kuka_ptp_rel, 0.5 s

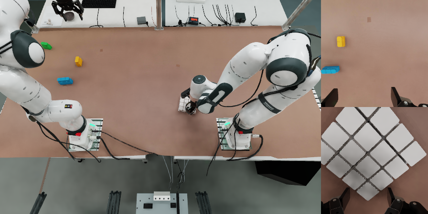R joints 27 4 35 -166 4 161 24, 124 -255 24, -14 -10 -99, 55 -83 0, 69. L joints 4 3 -6 -91 0 87 -7, 544 496 444, -10 -1 -99, 7 -100 0, 89. Camera -300 -8 1109, 39 0 -92, -1 -100 -1

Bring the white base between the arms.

R: PTP_REL {A1 -0.24, A2 -0.06, A3 0.28, A4 -0.04, A5 -0.04, A6 0.01, A7 0.09}
R: GRIP(69.0)
